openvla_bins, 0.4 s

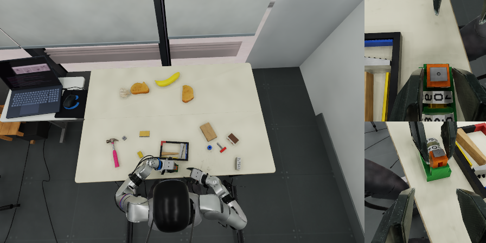R 25 289 1009, -83 -12 54, 35 -87 34, 45. L -42 265 1033, 75 29 59, -8 93 -34, 30. Camera 1104, 0 -35 -94

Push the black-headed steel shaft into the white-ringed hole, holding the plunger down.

128 128 128 128 128 128 140 127 125 118 128 128 128 91
